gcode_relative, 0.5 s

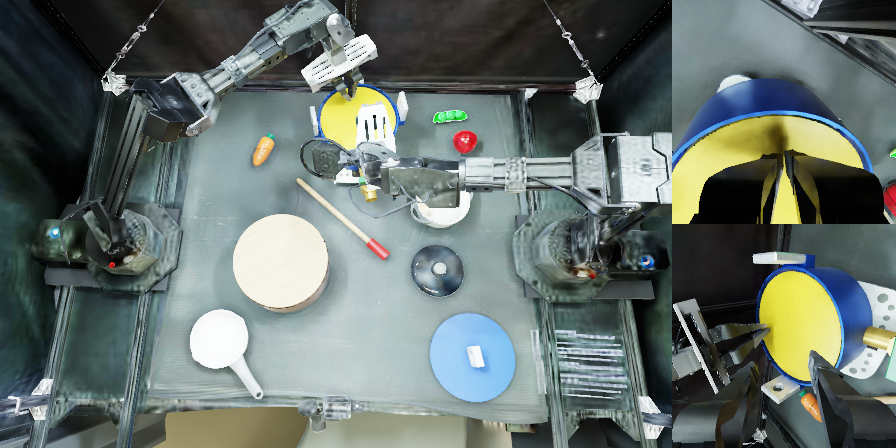R 201 -44 196, 72 13 -68, -66 -14 -74, 41. L 324 -2 125, -4 -20 -98, 49 -86 15, 0. Camera -211 12 924, 29 1 -96, 2 -100 0

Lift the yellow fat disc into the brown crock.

T1 G91 G1 X0.9 Y0.5 Z-1.5 A0.0 B-0.3 C-0.2 S42.3
T2 G91 G1 X-0.5 Y-0.2 Z-17.3
